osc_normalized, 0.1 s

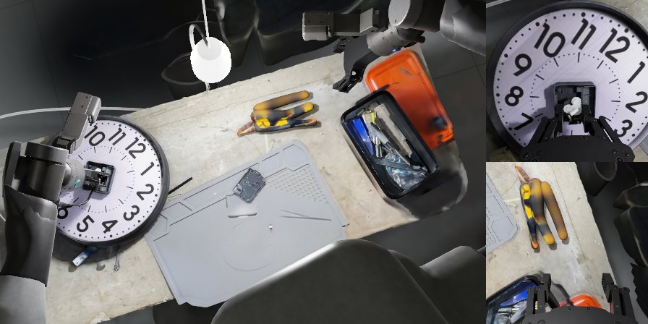R 401 -318 118, 17 29 -94, 87 -49 0, 65. L 440 180 59, 12 -12 -99, -65 -76 1, 24. Camera 106 35 1243, 19 -10 -98, -46 -89 0

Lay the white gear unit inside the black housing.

[0.000, 0.000, 0.000, 0.000, 0.000, 0.000, -0.82, 0.005, 0.001, -0.005, 0.000, 0.000, 0.000, 1.00]
